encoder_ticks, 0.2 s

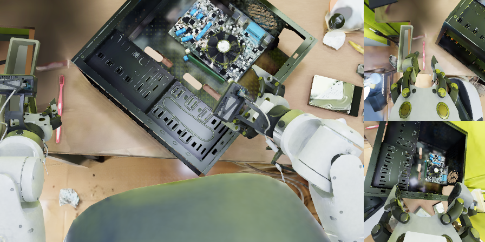R joints -96 -71 86 -135 -76 -36 64, 376 -149 263, 63 41 -65, 72 -61 31, 121. L joints 94 -83 -92 -118 82 -7 -60, 427 265 193, 70 -6 -71, -14 -99 -5, 28. Camera 184 -6 1103, 18 -2 -98, -13 -99 0
953,1237,3030,513,1186,1637,2781,121,3120,1105,999,704,2977,1965,1367,28

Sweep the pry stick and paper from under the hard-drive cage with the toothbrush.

968,1239,2953,500,1148,1624,2801,121,3124,1107,1003,728,2984,1964,1373,28
